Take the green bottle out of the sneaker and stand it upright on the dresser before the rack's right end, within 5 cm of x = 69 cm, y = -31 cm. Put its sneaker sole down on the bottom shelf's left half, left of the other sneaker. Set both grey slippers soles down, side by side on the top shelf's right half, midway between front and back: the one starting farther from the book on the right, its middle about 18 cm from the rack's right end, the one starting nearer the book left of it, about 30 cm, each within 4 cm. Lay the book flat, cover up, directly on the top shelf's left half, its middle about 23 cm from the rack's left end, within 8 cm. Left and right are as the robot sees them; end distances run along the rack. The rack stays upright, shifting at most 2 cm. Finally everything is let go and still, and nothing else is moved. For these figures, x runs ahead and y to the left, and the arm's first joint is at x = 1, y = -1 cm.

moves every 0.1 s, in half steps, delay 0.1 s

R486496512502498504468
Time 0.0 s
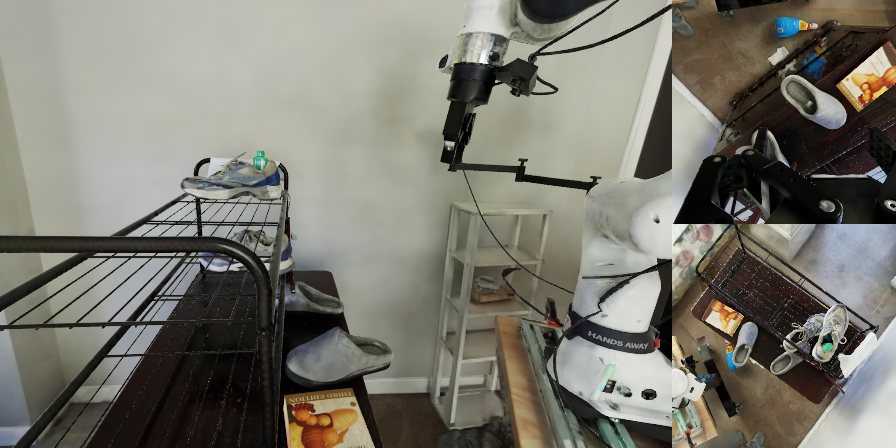C515 R556514409489599499452494413088e675460365

R472494525504496507468
R448488544505494511470
R433484560507492514480
R432482565507490514489
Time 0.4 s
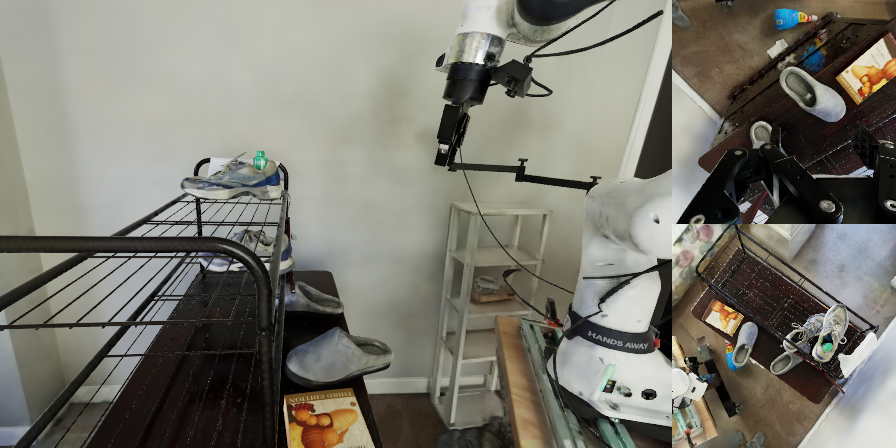C515 R552513412484599501453493412057e673458366

R425478570507490514500
R422476572507490514500
R418474574509490513500
R417474576510488515500
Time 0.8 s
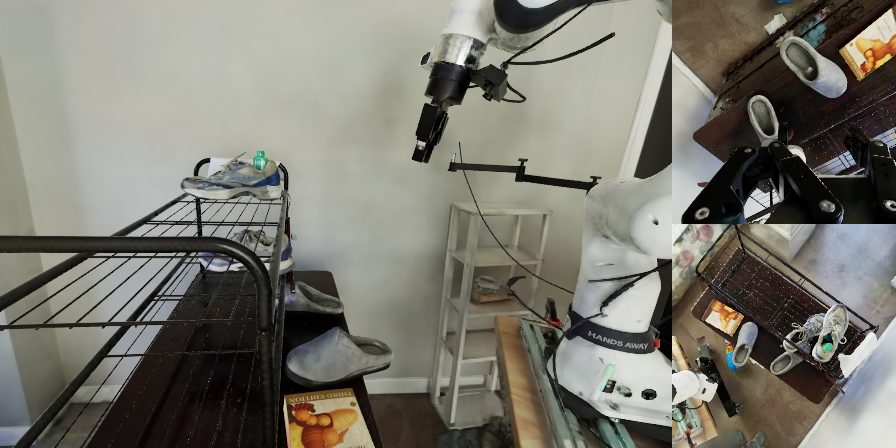C515 R541511421476597503457492410055e668454369

R415474576510488515500
R415474576510488515500
R415474576510488515500
R414474574508488516500
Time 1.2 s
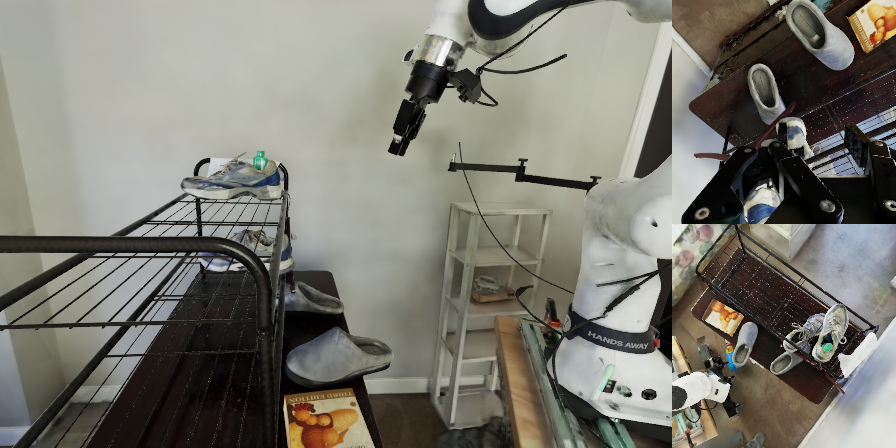C515 R530509431467594506461492408055e661450374

R414474574508488516500
R413474572508488516500
R410472571508488516500
R408472567506488517500
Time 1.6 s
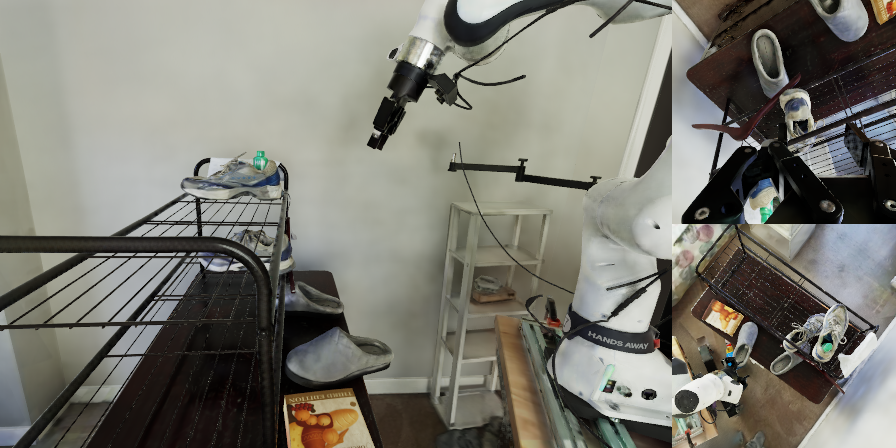C515 R520506441460591509466494406055e653447379

R408472567507488519500
R407472568507486519500
R409474569507488519500
R408474570507488519500
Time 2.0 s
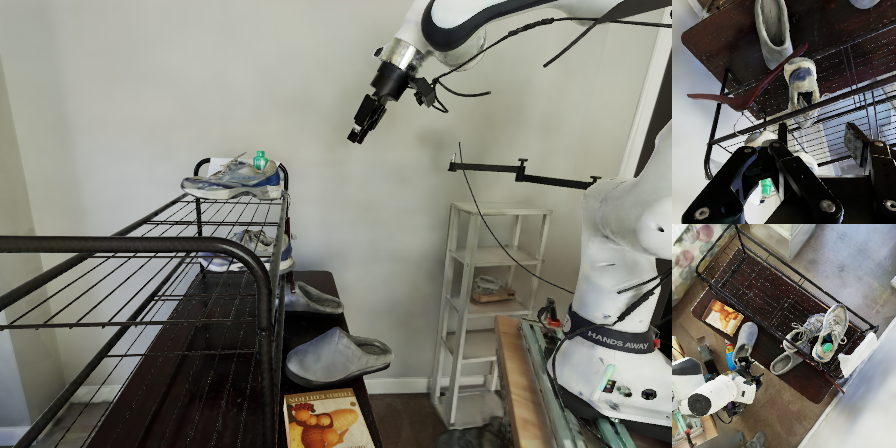C515 R508503450451587510471495404055e644445384

R408472570507488519500
R408472570507488519500
R407472573509488518500
R407472573509488518500
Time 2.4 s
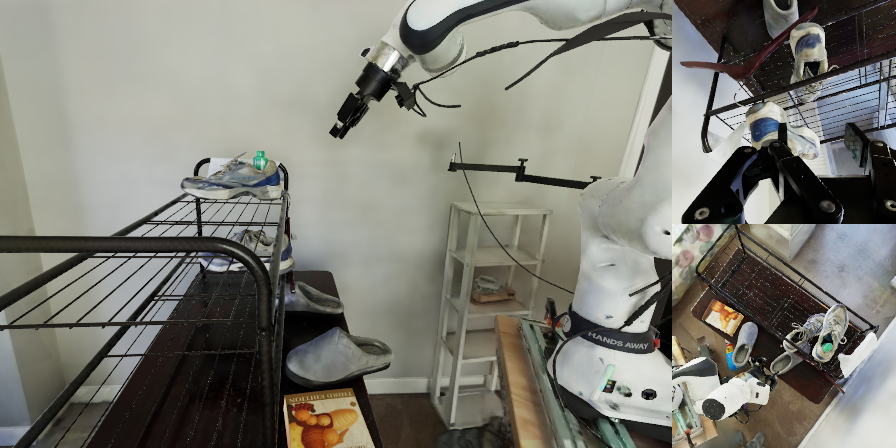C515 R497501459443582510476495403055e635444389

R407472573509488518500
R403476575512486523500
R400478574513484527500
R408484567515486526500
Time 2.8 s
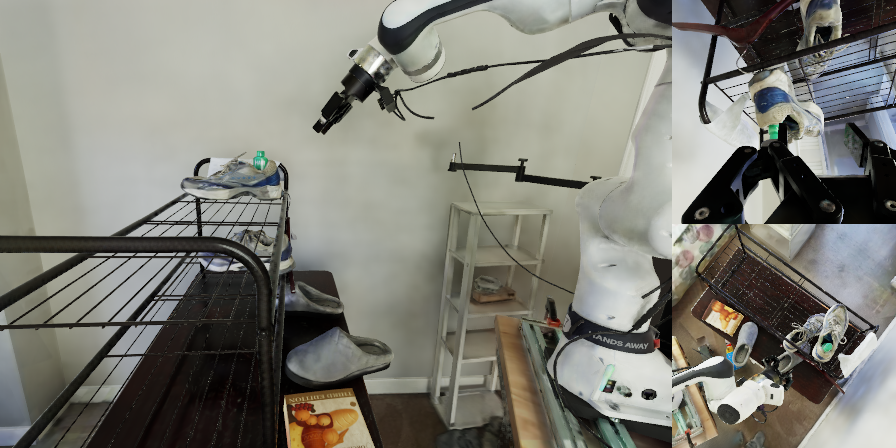C515 R486499468434575509482496402055e624444393

R408494563513490518500
R406502558511494513500
R402506555508496507500
R400516551507498505500
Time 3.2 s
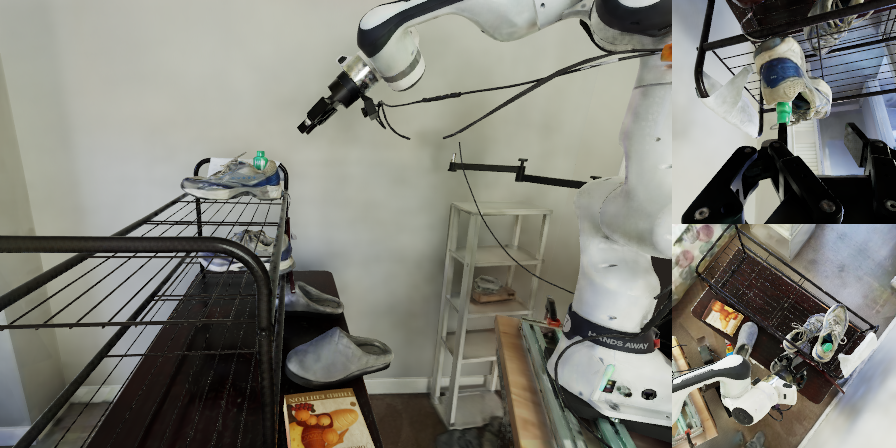C515 R475500475429570508486498401055e613446396

R406522544506498504500
R417524539505498502500
R430520535
R446512531
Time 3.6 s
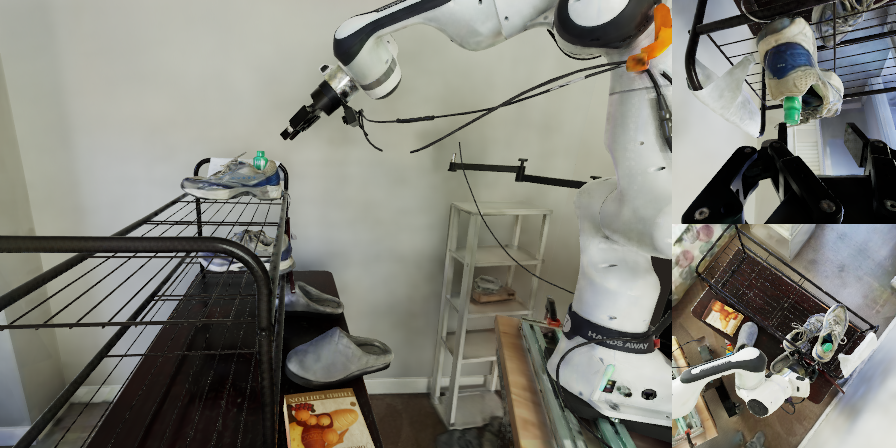C515 R464506479429570509486499401055e601450398

R457506526
R463502520
R468500516
R471500514
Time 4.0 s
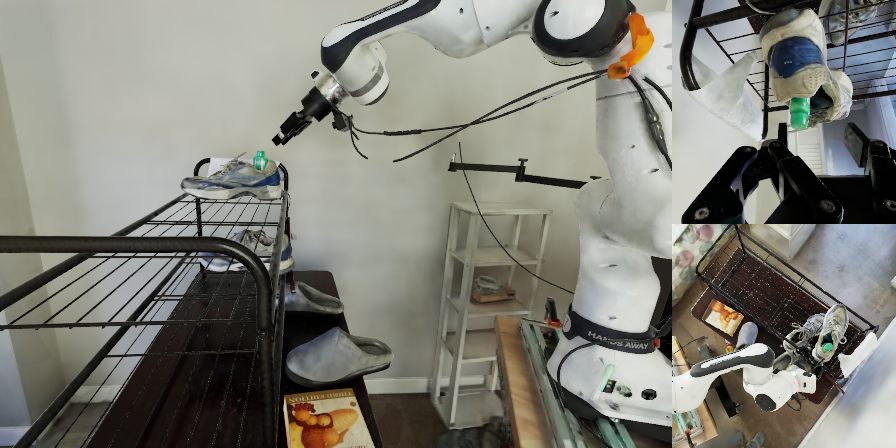C515 R460508481429570510486499401055e595452400

R472502511
R474502511
R474502511
R478498511
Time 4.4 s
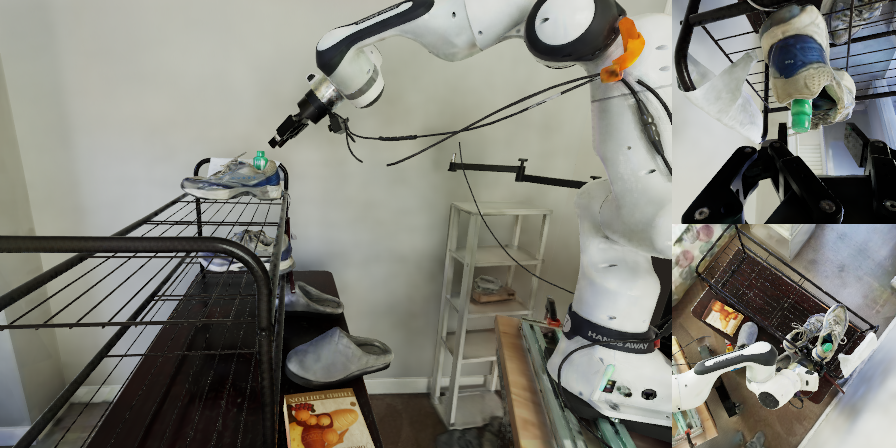C515 R457510481429570510486499401055e593454400

R481494512
R485490510
R487488509
R488488508
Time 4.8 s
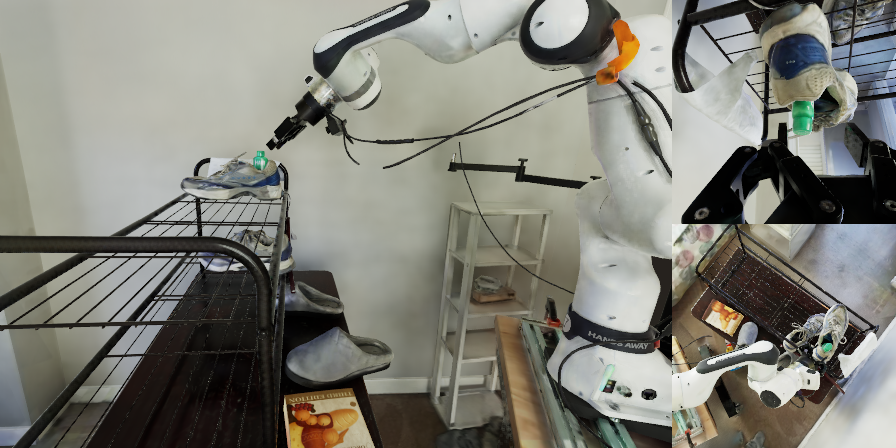C515 R456511482429570510486500401055e592454401

R490488507
R492492506
R494496505
R496498502
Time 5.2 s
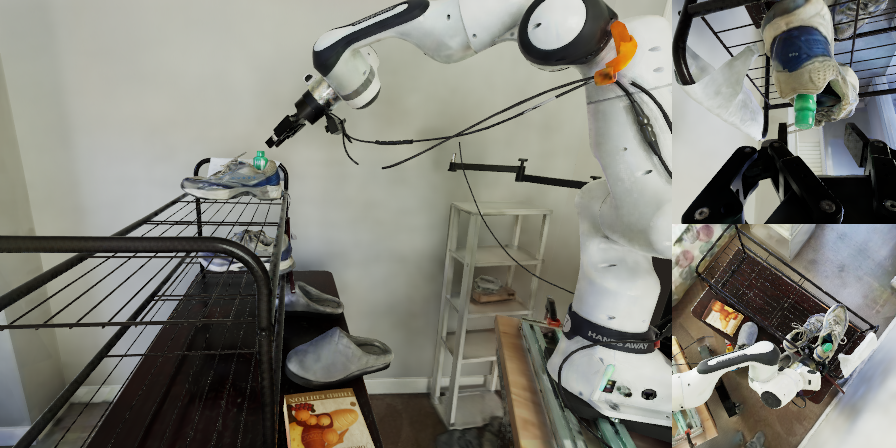C515 R455510483428569510487500401055e591455401

hold
hold
hold
hold
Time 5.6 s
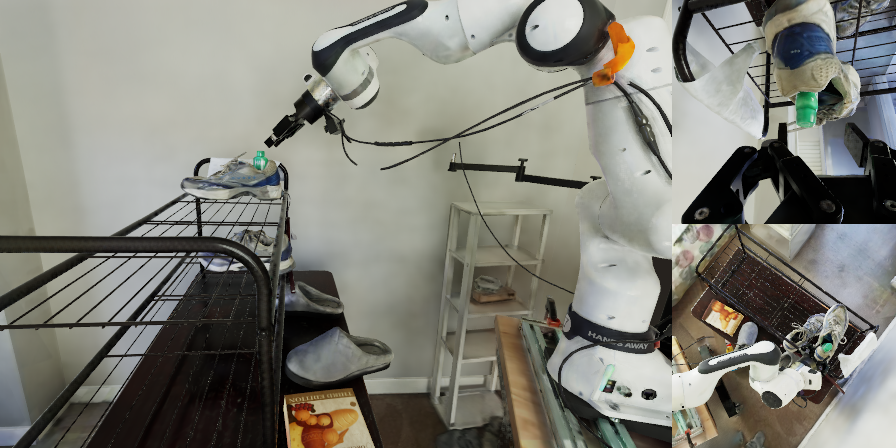C515 R455510483428569510487500401055e590456401

hold
R487512502
R474522506
R475522508
R470526511
R470524511
R471520510
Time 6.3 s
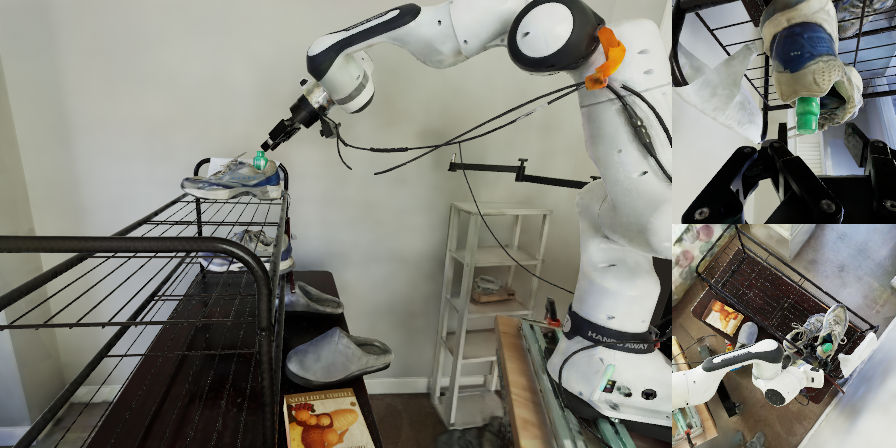C515 R451513483428569509487500401055e587457402

R478514509
R481512507
R483510506
R483510506
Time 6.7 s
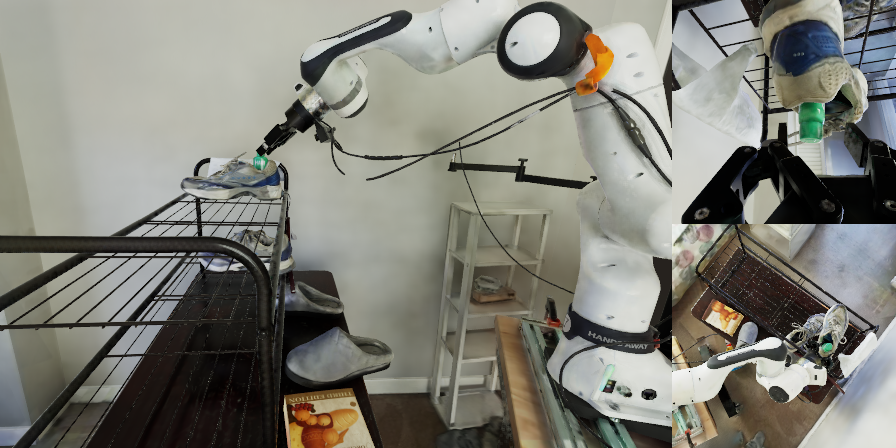C515 R448516484428569509487500401055e584460403

R482510504
R480512505
R485508505
R489504505
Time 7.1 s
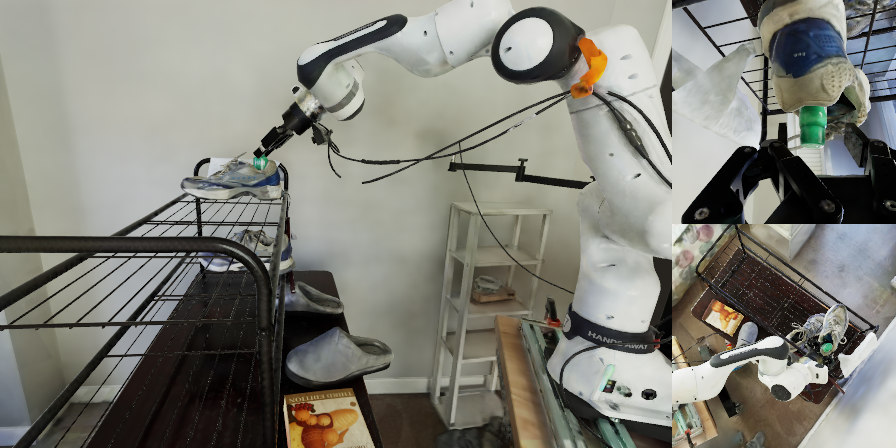C515 R446518484428569509487500401055e583461404

R494500505
R496498504
R497496504
hold
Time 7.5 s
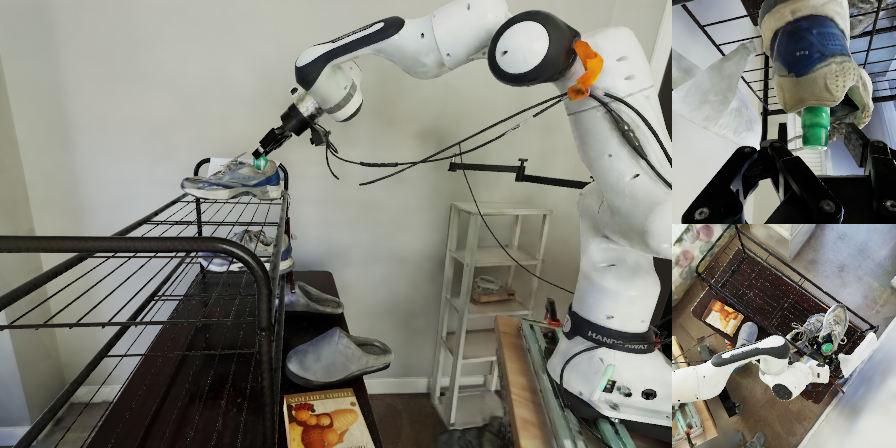C515 R446518485428569509487500401055e582462404

hold
hold
hold
R500502500500502500460
R500502500500502500460
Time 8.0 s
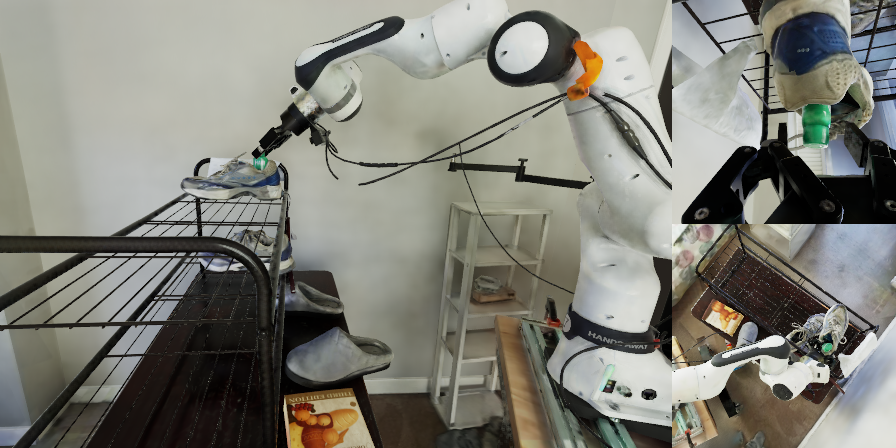C515 R445518485428569509487500401054e582462404

R502502499500500500460
R502500499500500500460
R502500499500500500466
R502500499500500500474
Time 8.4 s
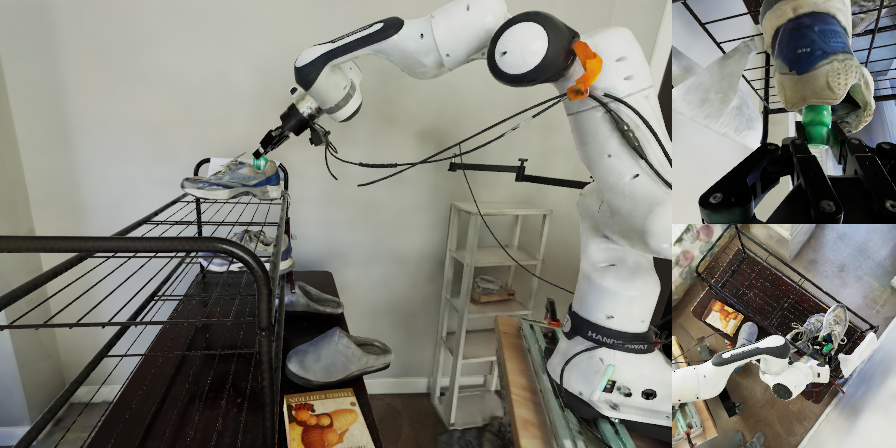C515 R445518485428569510487500401025e582462404

R503500501500500500475
R503500501500500500475
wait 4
R501476497
R497452495
R496424493
R497404490
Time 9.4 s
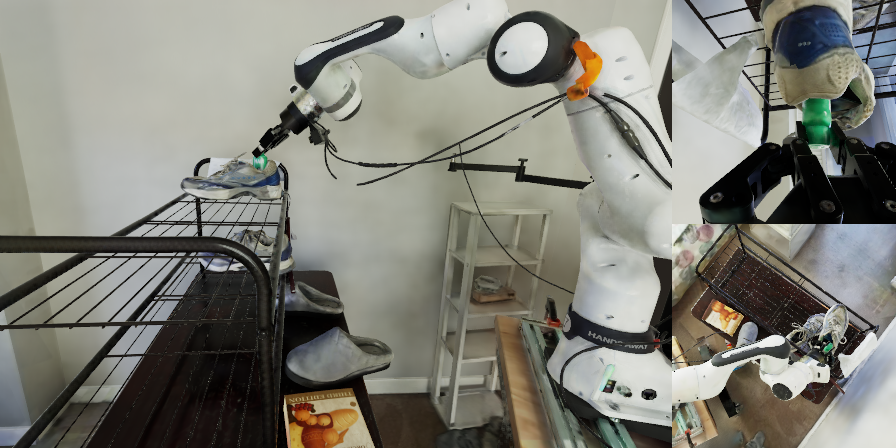C515 R444514485427568510487501401025e582462404

R501384488
R503372487496502496490
R516372497496502496490
R529376504496504496490
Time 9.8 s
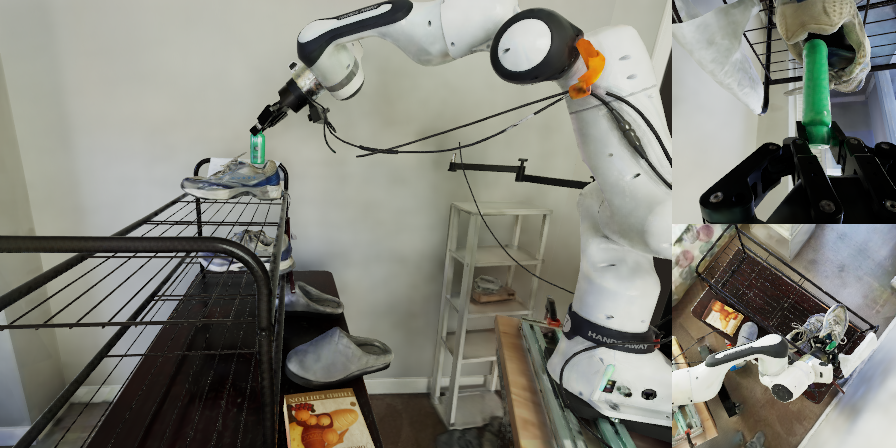C515 R444497485426567510488502401025e584460404

R553418521495508494490
R572456533495512494490
R587488544495514494490
R572506529494512492490
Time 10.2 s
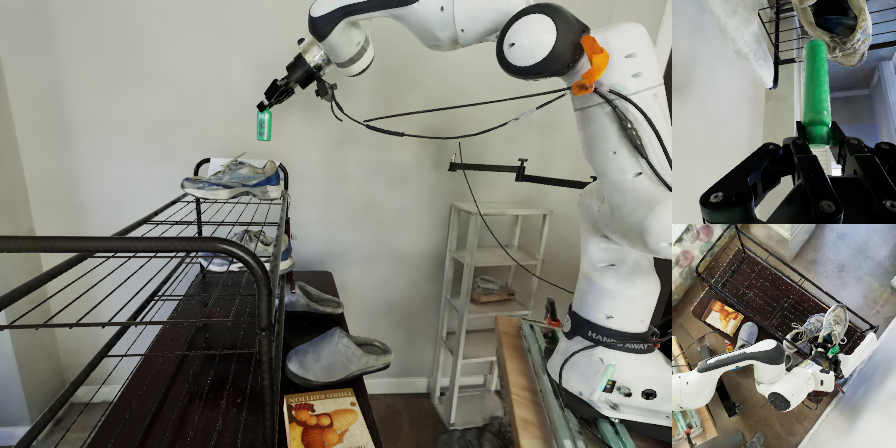C515 R450485491426566513484502401024e587458405

R577514525494512492490
R582514522495512494490
R592512528496512496490
R579508521496510496490
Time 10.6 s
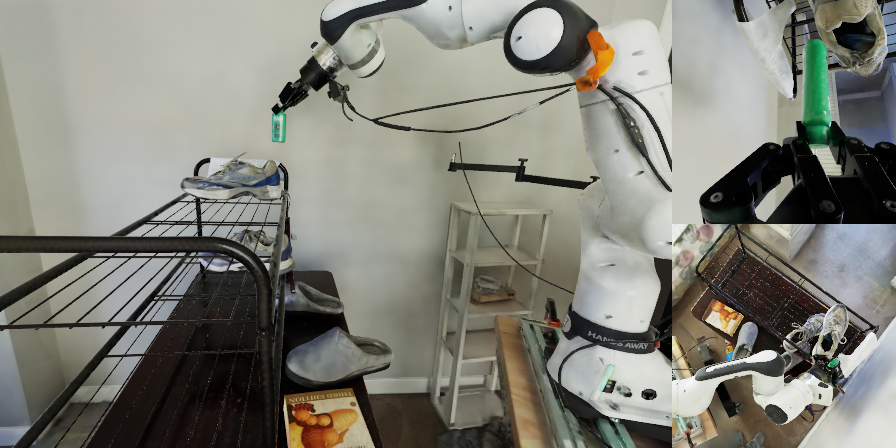C515 R459487498428567517478501402024e591456405

R582516522496510497490
R582524522498510496490
R589534527500512496490
R573530517500508496490
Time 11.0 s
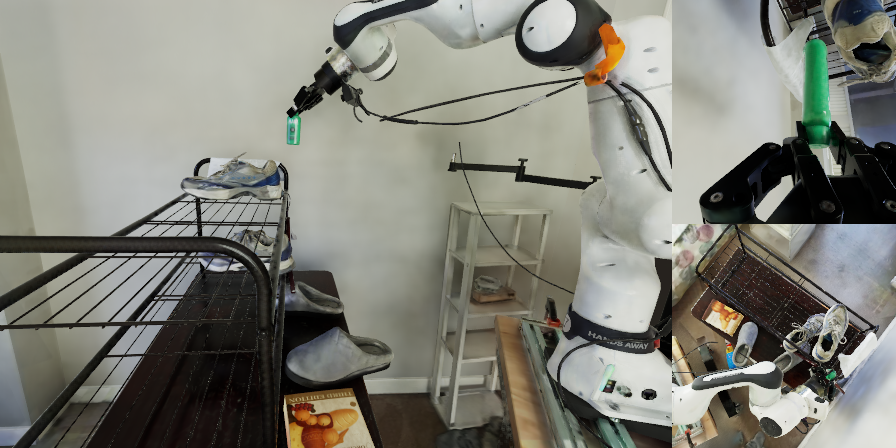C515 R469489504429567520472500404024e596453405

R569540513500506496490
R566552512499506498490
R568564516499506498490
R555552507
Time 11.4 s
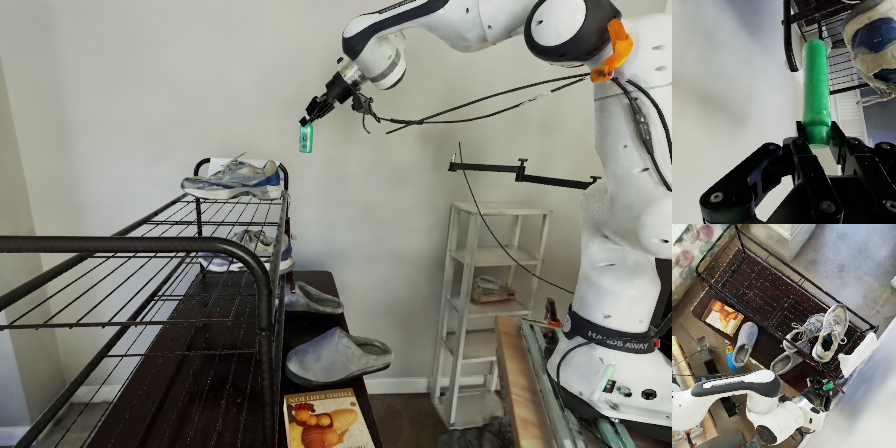C515 R478496509431568524468501405024e599452404

R547560501
R538566495
R536578496
R530562492
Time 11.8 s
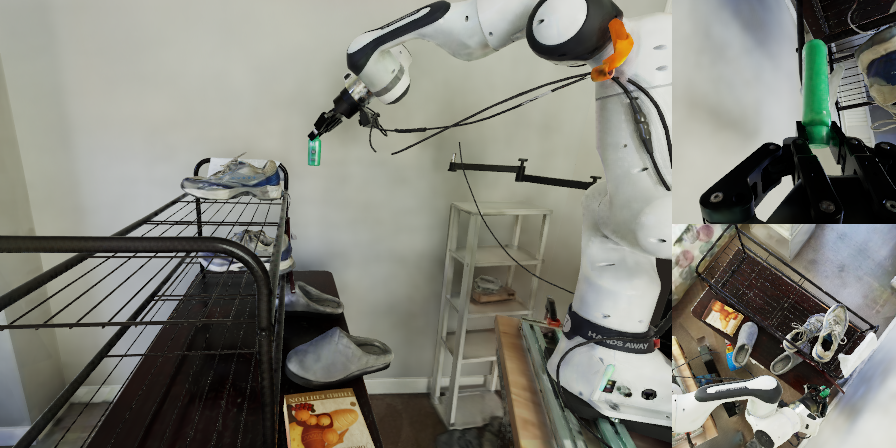C515 R483507512432569524467500406024e600452405

R523566493
R516570492
R513584494
R509570496
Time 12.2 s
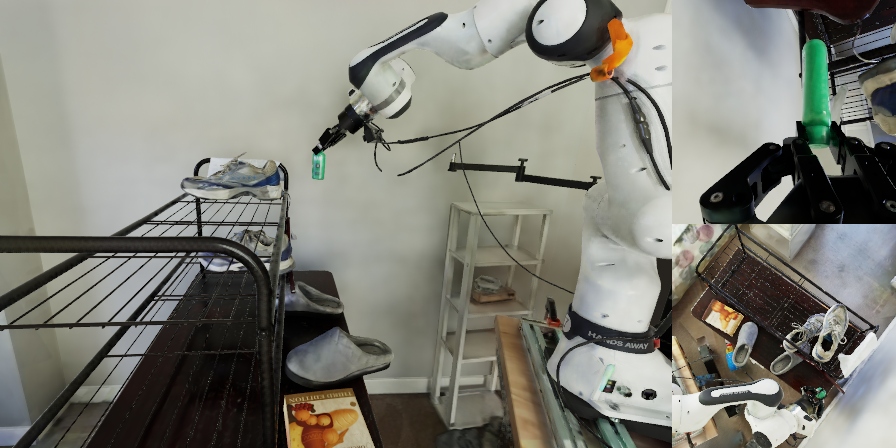C515 R486517512431568524467500406024e599452405

R506576499
R504578500
R504586500
R504568500
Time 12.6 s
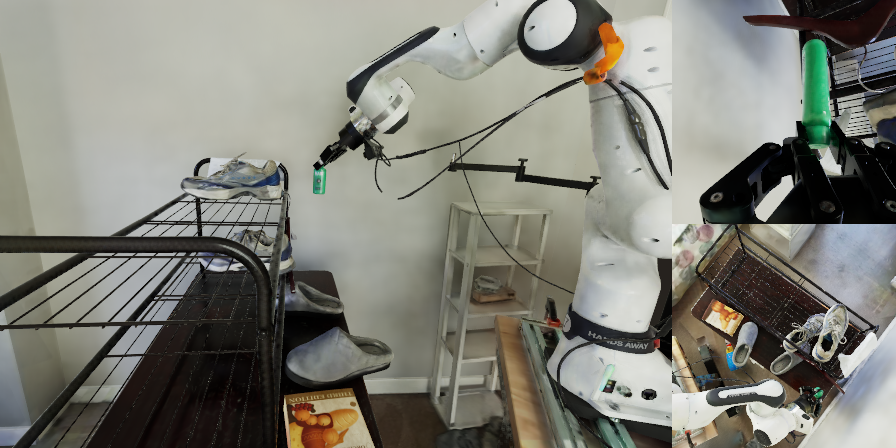C515 R487529512431568524467499406024e597454407

R504572500
R504574500
R504584500
R504568500
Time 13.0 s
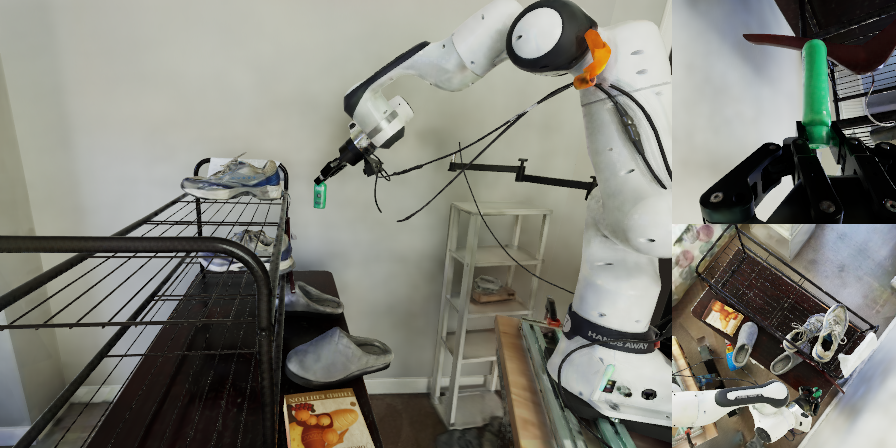C515 R488541512431568524467499406024e593456409

R504572500
R503574501
R503582501
R503566501
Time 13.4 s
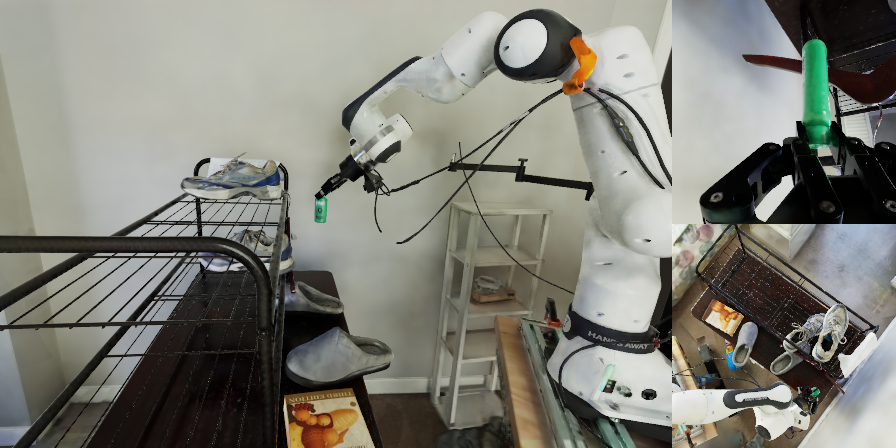C515 R489553513431569523467499406024e590459412

R502570504
R500572504
R498578505
R497562508
